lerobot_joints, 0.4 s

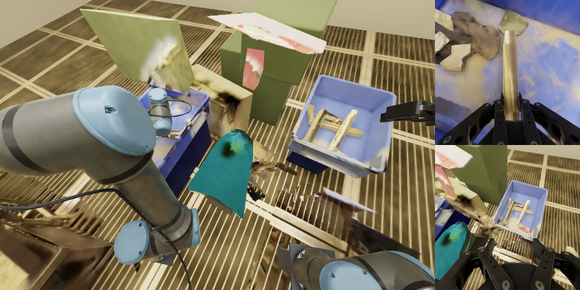R joints -73 -54 -110 -78 82 16, 376 -367 437, 49 -1 -87, -1 -100 0, 87. L joints -68 -110 -119 -35 103 -70, 514 440 29, 1 26 -97, 100 6 3, 31. Camera 78 2 767, 47 16 -87, 17 -98 -9
{"right_j1.pos": -73.0, "right_j2.pos": -54.2, "right_j3.pos": -110.5, "right_j4.pos": -78.2, "right_j5.pos": 82.5, "right_j6.pos": 15.6, "right_grip.pos": 100, "left_j1.pos": -67.6, "left_j2.pos": -110.1, "left_j3.pos": -119.3, "left_j4.pos": -35.3, "left_j5.pos": 102.6, "left_j6.pos": -70.4, "left_grip.pos": 35}

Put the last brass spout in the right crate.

{"right_j1.pos": -73.0, "right_j2.pos": -54.2, "right_j3.pos": -110.5, "right_j4.pos": -78.2, "right_j5.pos": 82.5, "right_j6.pos": 15.6, "right_grip.pos": 100, "left_j1.pos": -67.8, "left_j2.pos": -108.4, "left_j3.pos": -118.6, "left_j4.pos": -37.3, "left_j5.pos": 102.7, "left_j6.pos": -70.6, "left_grip.pos": 0}
